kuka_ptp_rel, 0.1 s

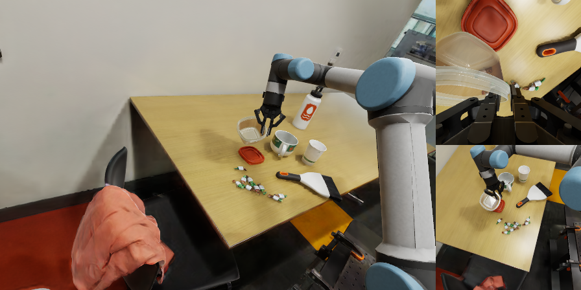R joints -213 -44 61 -83 -89 30, 637 -252 175, -33 25 -91, -87 -46 18, 14. Camera 296 644 661, 42 -71 -56, -71 -64 29

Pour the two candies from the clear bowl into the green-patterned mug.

PTP_REL {A1 0.91, A2 2.73, A3 -2.14, A4 4.20, A5 2.64, A6 -3.20}
GRIP(0.0)
